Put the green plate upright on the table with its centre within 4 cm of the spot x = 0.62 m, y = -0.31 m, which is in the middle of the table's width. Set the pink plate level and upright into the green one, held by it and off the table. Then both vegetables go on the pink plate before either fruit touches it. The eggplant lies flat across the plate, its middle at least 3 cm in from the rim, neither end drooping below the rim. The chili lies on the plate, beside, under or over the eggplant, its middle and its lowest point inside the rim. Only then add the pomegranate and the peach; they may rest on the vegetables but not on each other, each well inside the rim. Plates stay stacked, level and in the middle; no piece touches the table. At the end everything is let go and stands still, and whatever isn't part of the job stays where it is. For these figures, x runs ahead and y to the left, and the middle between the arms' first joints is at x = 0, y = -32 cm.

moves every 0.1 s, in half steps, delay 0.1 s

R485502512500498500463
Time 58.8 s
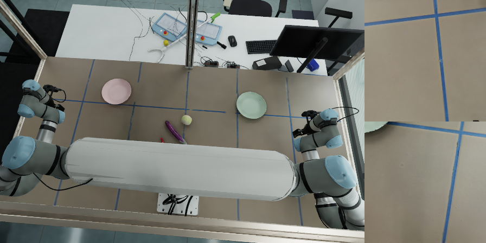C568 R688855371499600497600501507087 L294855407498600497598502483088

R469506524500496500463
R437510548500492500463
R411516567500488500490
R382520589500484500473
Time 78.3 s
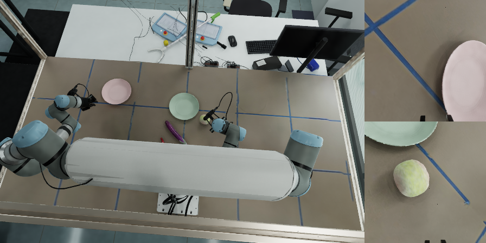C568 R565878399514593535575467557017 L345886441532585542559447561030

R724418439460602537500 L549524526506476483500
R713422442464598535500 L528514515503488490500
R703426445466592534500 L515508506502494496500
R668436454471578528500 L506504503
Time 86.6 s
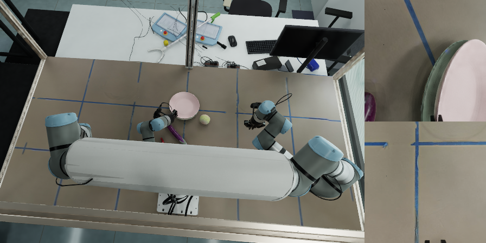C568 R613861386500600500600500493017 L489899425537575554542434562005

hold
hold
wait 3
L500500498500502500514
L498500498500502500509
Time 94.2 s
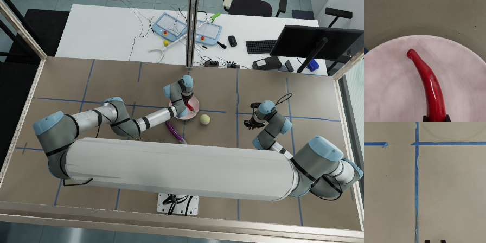C568 R613861386500600500600500493017 L506901449500600500567500574023

L504506500
hold
hold
hold
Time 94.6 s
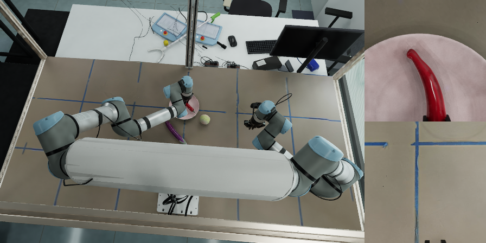C568 R613861386500600500600500493017 L507902449500600499567500574023

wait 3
L500498500500500500514
L500498500500500500514
L500478500500500500514
L498462500500500500514
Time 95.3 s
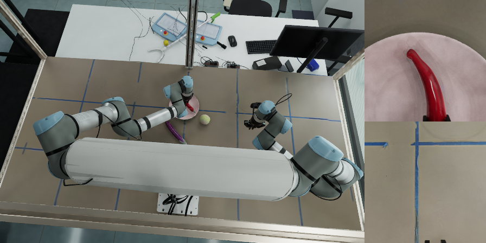C568 R613861386500600500600500493017 L507902449500600500567500574024

L487438473500502500536
L474422451500502502523
L456434403500506502523
L443454362500508502523
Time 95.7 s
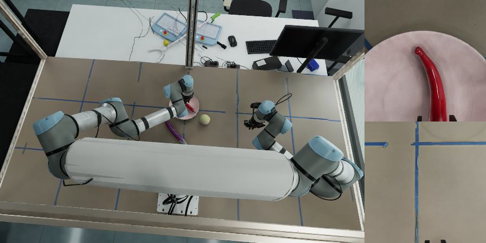C568 R613861386500600500600500493017 L507895446500600500568500573042

L433476329500510500513
L429490307500512500500
L424496300500512500500
L423498294500512500500
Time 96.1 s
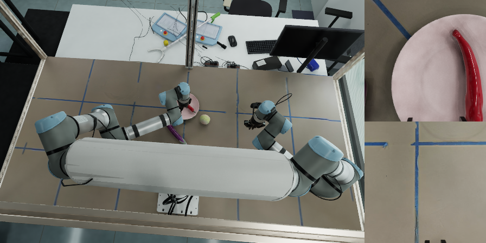C568 R613861386500600500600500493017 L500891428500600500571500571060

L426500305500510500500
L430500317500510502500
L442500350500508502500
L451500379500506502500
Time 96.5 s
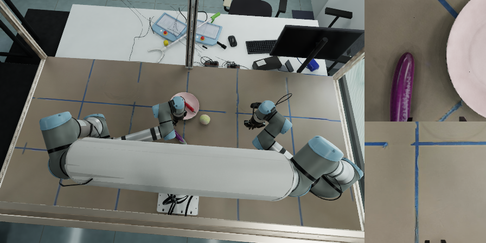C568 R613861386500600500600500493017 L492891404500600500574500567060

L466502417
L478502450
L487502473
L492502487
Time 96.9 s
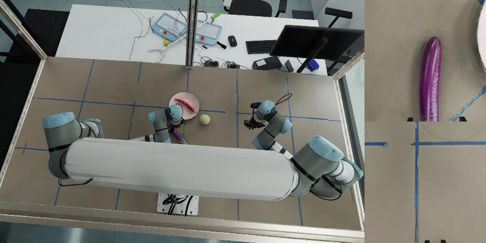C568 R613861386500600500600500493017 L488891393500600500575500566060

L493502495
L496504498
L496504500
hold
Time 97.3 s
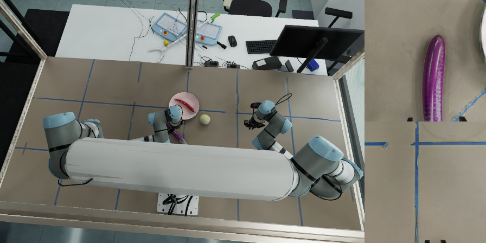C568 R613861386500600500600500493017 L487891391500600500576500566060

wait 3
L500522502
L500544502
L500568502
L498586500
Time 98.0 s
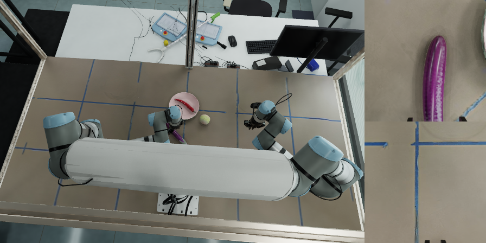C568 R613861386500600500600500493017 L487893392500600500575500566060

L498590500
L498586498
L500566498
L500546498
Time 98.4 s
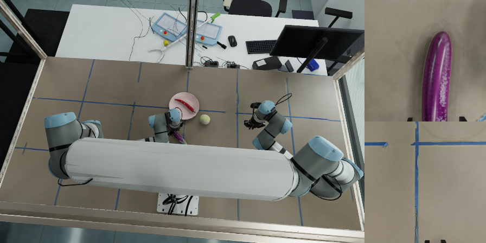C568 R613861386500600500600500493017 L487903392500600500575500566060

L500526498500500500460
L502512500500500500460
L502504500500500498460
hold
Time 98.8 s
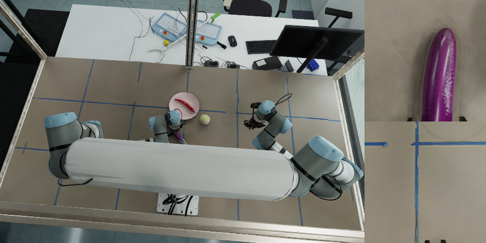C568 R613861386500600500600500493017 L487908392499600500575500566055

L502498500500500498460
L502498498500500500464
L500498498500500500467
L500498498500500500467
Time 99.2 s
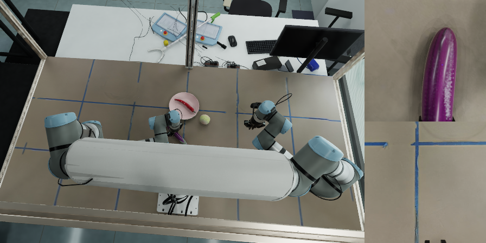C568 R613861386500600500600500493017 L487908392500600500575500566033

L500478498500500500468
L500456500
L506420517
L510388537500498500490
L527390587500492500490
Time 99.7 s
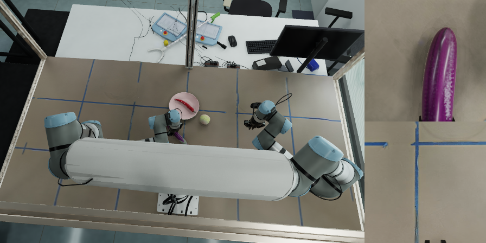C568 R613861386500600500600500493017 L487904392500600500575500566033

L542400630500488500490
L554424669500482500490
L560446694500480500490
L563458708500480500490
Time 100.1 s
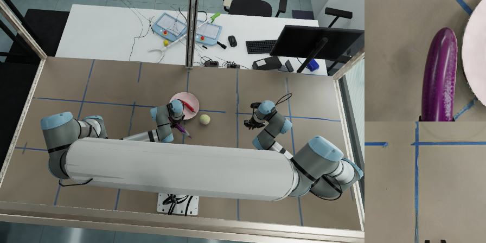C568 R613861386500600500600500493017 L491892405500600500572500569033

L566466714500480500490
L566468718500480500490
L566470718500480500490
L563482704500480500490
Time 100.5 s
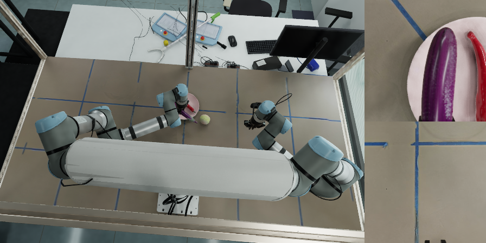C568 R613861386500600500600500493017 L499889430500600500566501575033

L557494689500480500490
L543518640502486500490
L528538597502490500490
L515550559
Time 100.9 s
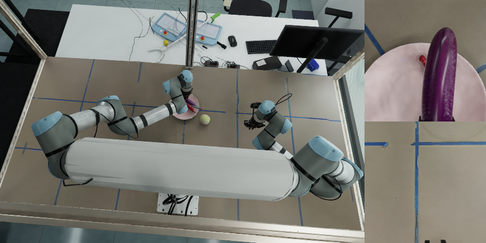C568 R613861386500600500600500493017 L506889452500600500560501580033

L508556531
L504542518
L503528508
L504516502
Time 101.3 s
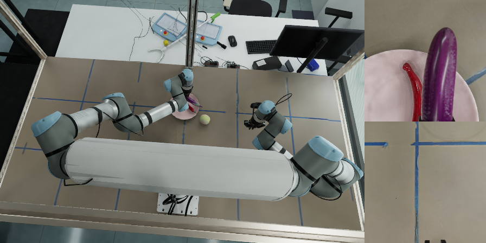C568 R613861386500600500600500493017 L507895457500600500559500581033

L504506502
L504502502
L504498500
L504498500
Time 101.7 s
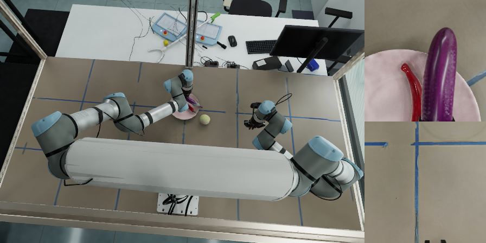C568 R613861386500600500600500493017 L507896458500600500559500581033

L504498500
hold
hold
hold
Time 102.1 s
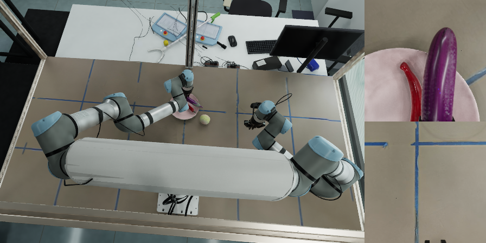C568 R613861386500600500600500493017 L507896458500600500559500581033

hold
hold
R498512480500512500540 L498500500498500500516
R497524460500524500540 L498498500498500500516
R494548418500548500540 L498478500500500500516
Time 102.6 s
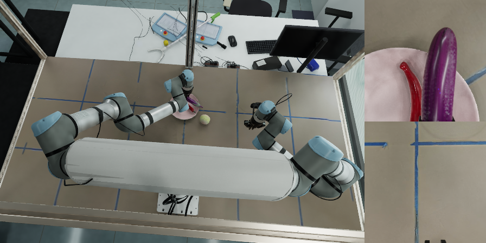C568 R613861386500600500600500491017 L507896457500600500559500581033

R490568384500570500540 L498458500500500500516
R488588348500590500540 L473428489500506500515
R487602324500606502540 L443410479500512500500
R486606318500610502531 L396414456500524500500
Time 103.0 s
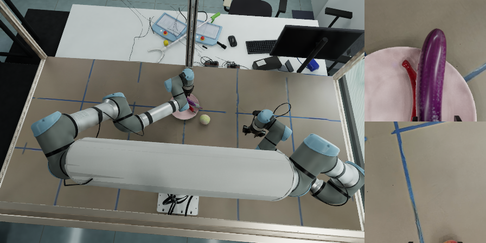C568 R612869374501600500594499466057 L507892457500600500559500580049

R488604318500610502530 L360424438500534500500
R489588344500594502523 L328436424500542500500
R490572370500580500510 L310446414500546500500
R493548412500554500500 L300450409500548500500
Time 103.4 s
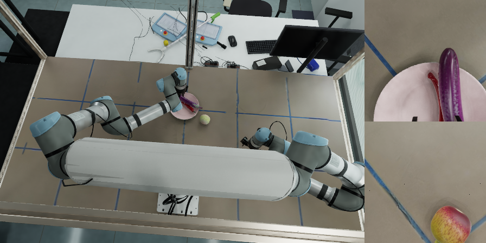C568 R610882353500600500570500429086 L493883450500600500569501572049

R496528446500534500500 L295452406500550500500
R498514470500518500500 L295454404500550500500
R500508484500508500500 L295454404500550500500
R501504492 L295454404500550500500
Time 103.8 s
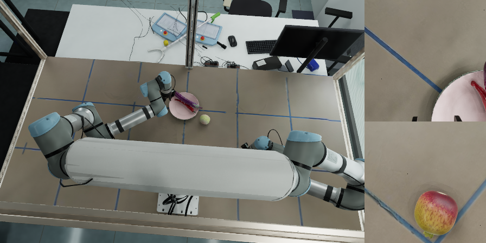C568 R610886345500600500557500418087 L469877439500600500582501557049

R500502496 L295454404500550500500
L295454404500550500500
L295454404500550500500
L297454403502550498500
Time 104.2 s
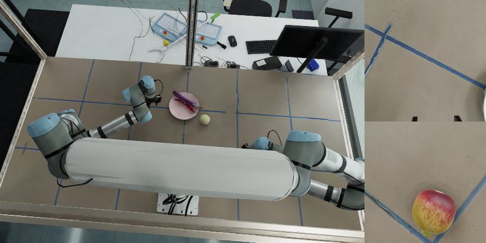C568 R610886344500600500556500417087 L445872428499600499592501538049

L297454403502550498500
L297454403502550498500
L299454403500550500500
L312456410500546500500
